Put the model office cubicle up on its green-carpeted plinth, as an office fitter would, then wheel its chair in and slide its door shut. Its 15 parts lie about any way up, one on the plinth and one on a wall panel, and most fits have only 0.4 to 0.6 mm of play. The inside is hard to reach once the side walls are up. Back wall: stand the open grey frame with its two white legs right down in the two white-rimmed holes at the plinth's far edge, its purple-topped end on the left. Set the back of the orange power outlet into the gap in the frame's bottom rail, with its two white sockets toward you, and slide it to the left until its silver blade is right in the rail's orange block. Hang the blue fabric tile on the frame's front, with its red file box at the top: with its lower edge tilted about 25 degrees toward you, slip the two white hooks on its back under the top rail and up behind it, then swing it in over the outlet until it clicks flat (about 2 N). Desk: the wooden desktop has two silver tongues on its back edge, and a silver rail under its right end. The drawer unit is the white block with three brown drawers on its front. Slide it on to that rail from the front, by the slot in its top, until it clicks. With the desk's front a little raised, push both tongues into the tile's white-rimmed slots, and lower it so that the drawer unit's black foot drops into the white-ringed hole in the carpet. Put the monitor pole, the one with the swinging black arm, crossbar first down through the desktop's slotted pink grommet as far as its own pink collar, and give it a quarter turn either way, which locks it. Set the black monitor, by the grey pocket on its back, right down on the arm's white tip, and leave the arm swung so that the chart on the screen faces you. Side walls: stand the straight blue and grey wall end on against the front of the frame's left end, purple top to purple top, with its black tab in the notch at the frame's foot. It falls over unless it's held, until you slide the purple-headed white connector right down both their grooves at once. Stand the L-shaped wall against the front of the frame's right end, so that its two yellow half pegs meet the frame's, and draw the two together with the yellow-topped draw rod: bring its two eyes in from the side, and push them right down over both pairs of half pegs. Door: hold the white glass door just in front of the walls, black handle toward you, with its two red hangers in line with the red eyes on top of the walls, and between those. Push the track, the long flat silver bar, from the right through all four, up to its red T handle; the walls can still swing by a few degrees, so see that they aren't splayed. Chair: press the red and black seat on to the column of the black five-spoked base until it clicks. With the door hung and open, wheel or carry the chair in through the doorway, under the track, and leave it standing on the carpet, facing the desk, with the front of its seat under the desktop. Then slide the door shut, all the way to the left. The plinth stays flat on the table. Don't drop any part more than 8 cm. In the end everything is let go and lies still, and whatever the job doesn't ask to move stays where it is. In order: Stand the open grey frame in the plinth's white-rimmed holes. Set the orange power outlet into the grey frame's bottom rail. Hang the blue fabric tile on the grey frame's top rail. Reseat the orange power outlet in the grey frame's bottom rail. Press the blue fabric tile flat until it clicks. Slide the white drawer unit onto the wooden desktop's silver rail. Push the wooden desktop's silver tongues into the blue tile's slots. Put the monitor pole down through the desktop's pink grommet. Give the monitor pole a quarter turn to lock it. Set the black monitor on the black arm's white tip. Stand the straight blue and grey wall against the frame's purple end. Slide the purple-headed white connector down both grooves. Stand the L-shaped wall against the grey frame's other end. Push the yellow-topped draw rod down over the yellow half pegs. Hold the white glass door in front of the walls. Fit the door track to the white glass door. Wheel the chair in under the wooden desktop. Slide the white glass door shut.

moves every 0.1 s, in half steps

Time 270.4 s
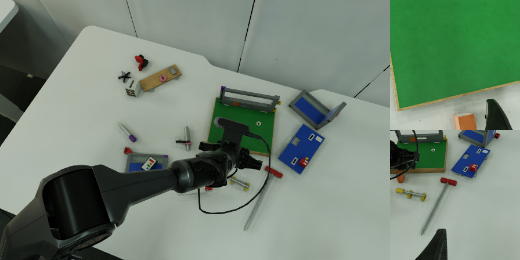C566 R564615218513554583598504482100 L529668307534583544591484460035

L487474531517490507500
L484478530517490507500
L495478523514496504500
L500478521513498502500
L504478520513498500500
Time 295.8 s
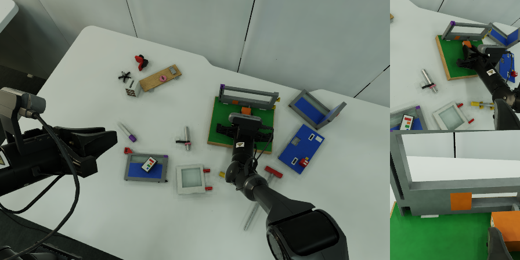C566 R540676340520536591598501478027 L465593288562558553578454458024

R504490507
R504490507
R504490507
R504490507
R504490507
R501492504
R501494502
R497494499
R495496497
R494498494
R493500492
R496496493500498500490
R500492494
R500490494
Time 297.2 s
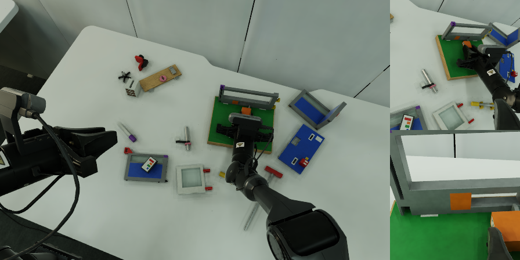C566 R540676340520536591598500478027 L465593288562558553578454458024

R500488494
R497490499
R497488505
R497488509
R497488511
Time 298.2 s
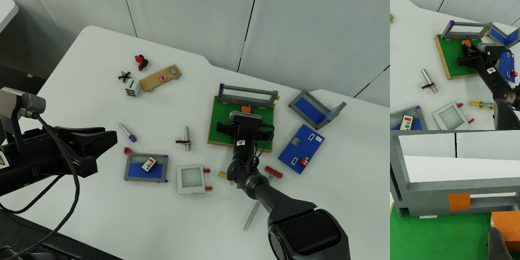C566 R540676341519537591598501479027 L465593288562558553578454458024

R500488506
R500488506
R501488508
R500488506
R500488506
R501490504
R501490504
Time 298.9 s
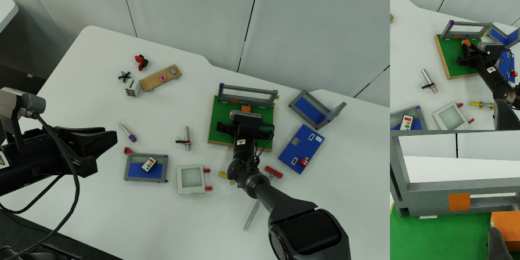C566 R540676341519537591598501479027 L465593288562558553578454458024

R501490502
R501492502
R501492502
R501492502
R501492502
R501494502
R501494502
R501494502
R501494502
R501494502
R501496502
R501496502
R501496502
R500496500
R500496500
R499500498
R496502495
R493504492498498501490
R492508488
R493504490
R494504489497496499490
R495504491
R496506489497496499490
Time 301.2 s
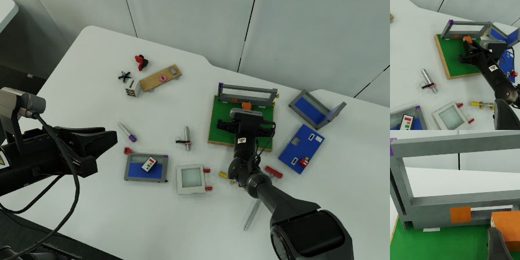C566 R540672342518534592598502481027 L465593288562558553578454458024

R496520489494496500490
R498522492494496500490
R497522497494498500490
R497520499494498500490
R496520501494498500490
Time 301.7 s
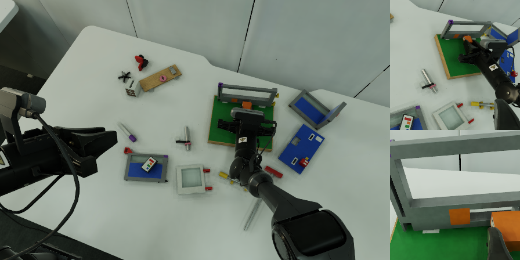C566 R540672343517534593598502482027 L465593288562558553578454458024

R497520503494500500490
R496520499494500500490
R494520495494498500490
R494520494494498500490
R496520493494498500490
R495520491494498500490
R493520492494498500490
R496520493494498500490
R496518493
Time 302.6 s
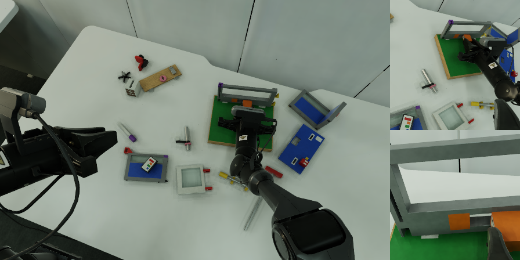C566 R541672344517534592598502481027 L465593288562558553578454458024

R496516493
R496516493
R498514494
R498512494
R499508496
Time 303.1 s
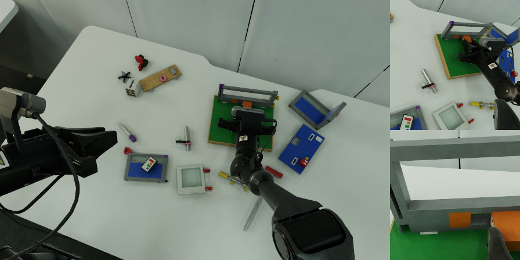C566 R541673344517535592598502482027 L465593288562558553578454458024

R499506496
R499506496
R499506498
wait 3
R496504499
R492506501497498499490
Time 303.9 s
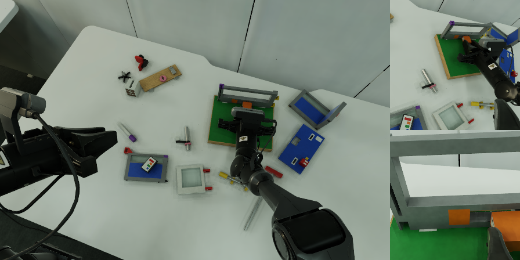C566 R541674344517536592598501482027 L465593288562558553578454458024

R493506504
R496502508
R497498509
R499498511
R501498508
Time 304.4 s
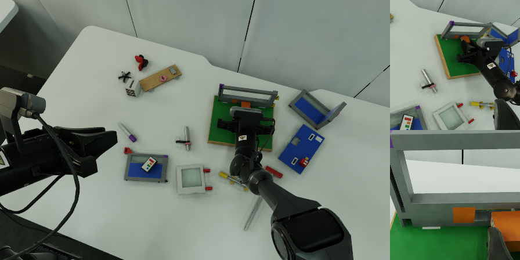C566 R540675344516537592599500483027 L465593288562558553578454458024

R502498506
R504498505
R504498505
R504498505
R502498506
R501498504
R501498504
R505496503501502504490
R506494500
R505494503
R504494505
R504494505
R501494504
R504494505
R504494505
R503494503
R503494503
R503494503
R503494503
R505494503503502501490
R506492500502504499490
R507490502
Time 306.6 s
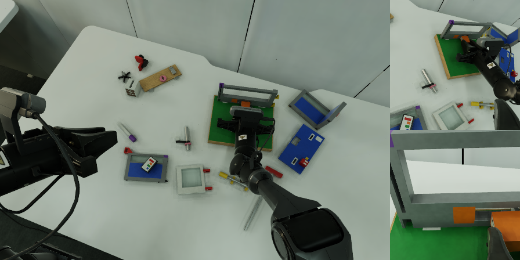C566 R540675345516537592599500483027 L465593288562558553578454458024

R506490505
R506490505
R508492504
R508492504
R508490504
R507492502
R505492503
R505492503
R505492503
R505492503
R505492503
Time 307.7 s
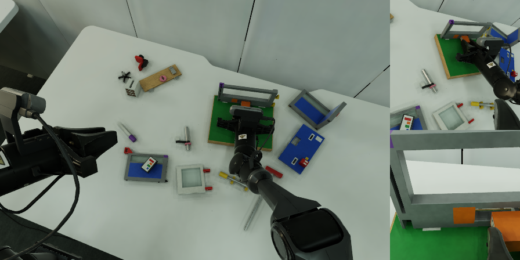C566 R540674345516537591598500482027 L465593288562558553578454458024

R505494503
R505494503
R505494503
R505494503
R505494503
R504496501
R504496501
R503496501
R503496501
R503496501
R503496501
R503496501
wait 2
R502500506
R501502510
R502502514
R500506515
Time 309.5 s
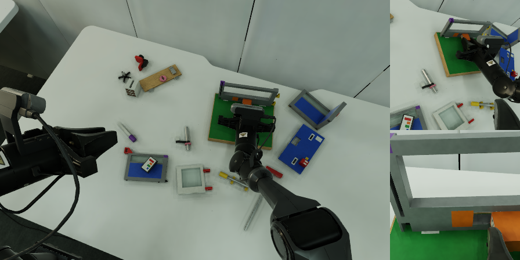C566 R541674346517536592598501481027 L465593288562558553578454458024

R499506509
R492508502
R493508498
R493508498
R493508498
R492508496
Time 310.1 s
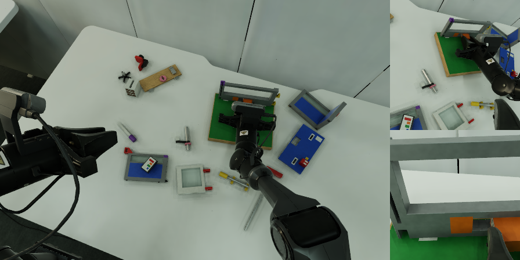C566 R542674348518535592598501481027 L465593288562558553578454458024

R492508496
R492508496
R493508498
R493508498
R493506498
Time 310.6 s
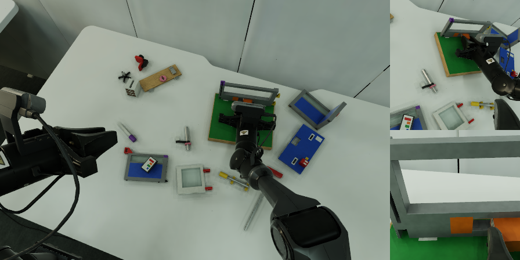C566 R542674348518536592598500481027 L465593288562558553578454458024

R495506497
R495506497
R495504497
R495504497
R495504497
R495504497
R495504497
R497504499
R497504499
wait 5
R501504504
R501504508
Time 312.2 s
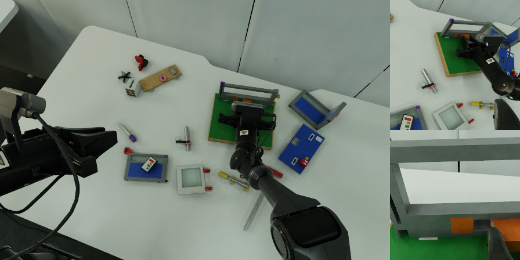C566 R541674348517536592598501481027 L465593288562558553578454458024

R494502508
R492502507
R490504503
R489504504
R488502502
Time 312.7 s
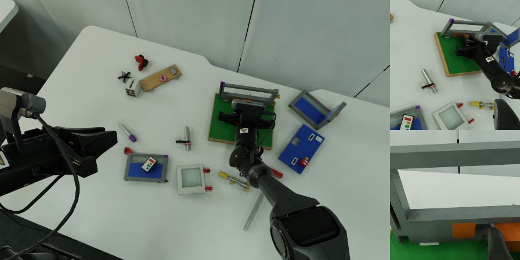C566 R542674349518537591598502480027 L465593288562558553578454458024

R487502500
R487504500
R487504500
R487502500
R487502500
R490502501
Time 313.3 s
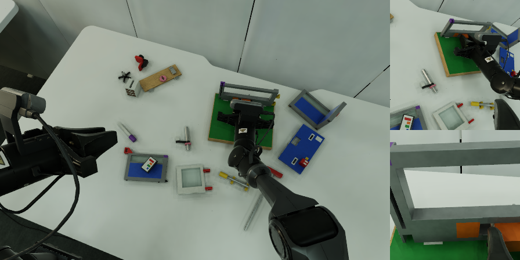C566 R540674349518536591598501481027 L465593288562558553578454458024

R496502499
hold
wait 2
R496502501
R490502501
R484504503500498500490
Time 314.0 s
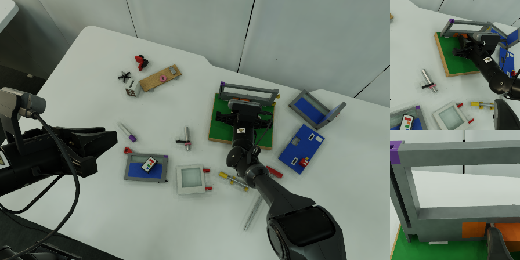C566 R539674350518536592598501481027 L465593288562558553578454458024

R485504500
R490504501
R496502499
hold
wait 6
R498502501498498501514
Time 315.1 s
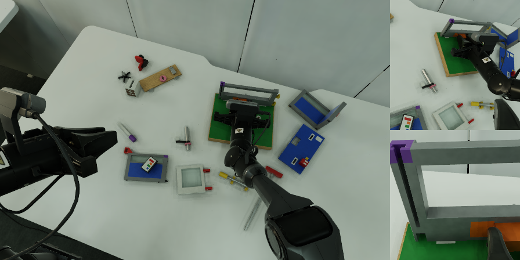C566 R538674350517535592598501482027 L465593288562558553578454458024

R498502501498500501512
R498502501498500501509
R503498501
R503494501
R503494503
R500490487
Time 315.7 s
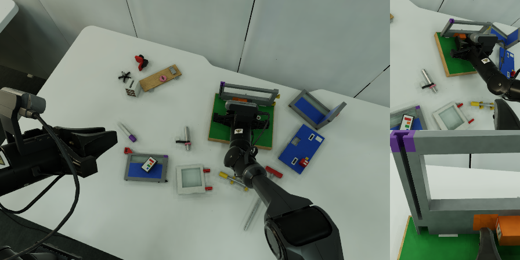C566 R537675349516537591598500482038 L465593288562558553578454458024

R498486473
R497482463501500502500
R496476461502500506500
R504476473501502510500
R512478486500504515500
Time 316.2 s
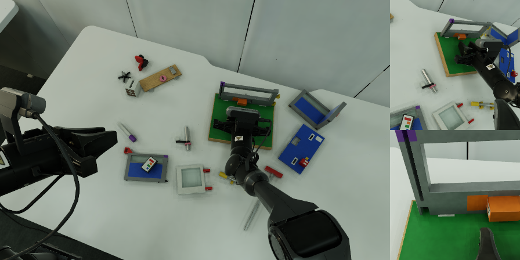C566 R537674343516540590598503482038 L465593288562558553578454458024

R523482495499508523500
R535486499495510529500
R546490500493512536500
R556492499490514541500
R558492496489516545500
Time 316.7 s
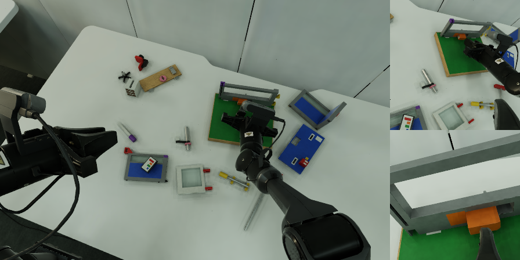C566 R543671342513547588593524474038 L465593288562558553578454458024

R554492493489518545500
R552492492489518543500
R549490489489518543500
R550492484487518544500
R549494482487520544500
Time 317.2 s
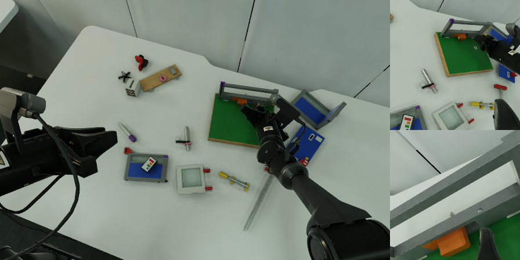C566 R551670341508557582577548459038 L465593288562558553578454458024

R550498480484520543500
R548502479484520543500
R547506475484522543500
R545508471484524543500
R545506469484524541500
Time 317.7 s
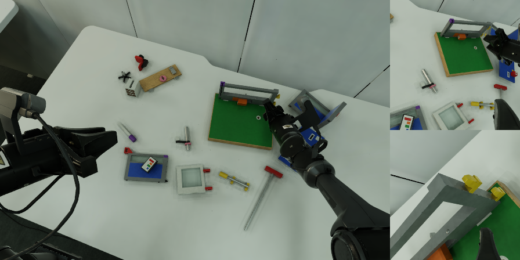C566 R559670337502567575553562443038 L465593288562558553578454458024

R542506468483522539500
R542504466481524540500
R541502464482524541500
R539502463482526541500
R538500461481526540500
